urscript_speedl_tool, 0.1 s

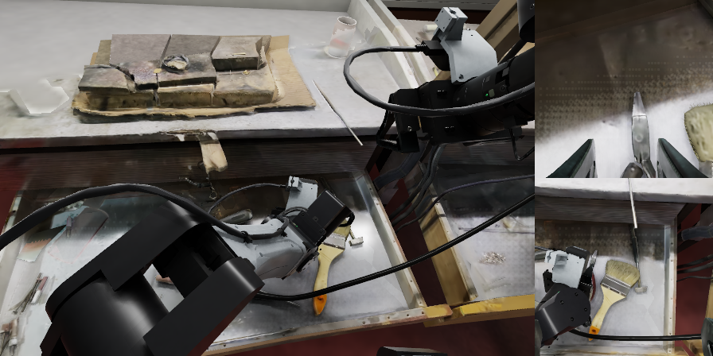R 225 254 269, -10 89 45, 98 0 21, 98. L 114 577 306, 8 74 67, 99 0 -11, 38. Camera 622, 8 81 58, 99 -10 0

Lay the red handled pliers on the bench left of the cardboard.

speedl(in_tool([0.000, 0.000, 0.000, 0.00, 0.00, 0.00]), a=5) # right
rq_move(0) # right
speedl(in_tool([-0.003, 0.000, -0.001, 0.03, 0.02, -0.04]), a=5) # left
rq_move(157) # left
